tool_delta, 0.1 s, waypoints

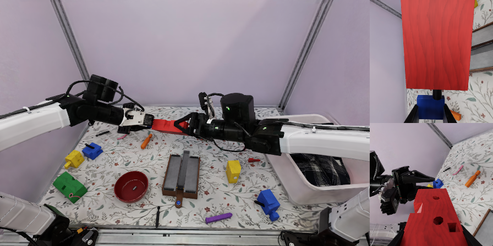R -9 363 417, -85 27 44, 48 74 47, 60. L -137 403 479, 70 60 38, -16 66 -74, 29. Camera 649, 0 64 77, 100 1 0

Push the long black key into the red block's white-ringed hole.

R498503502500501500460 L520497501502506500471
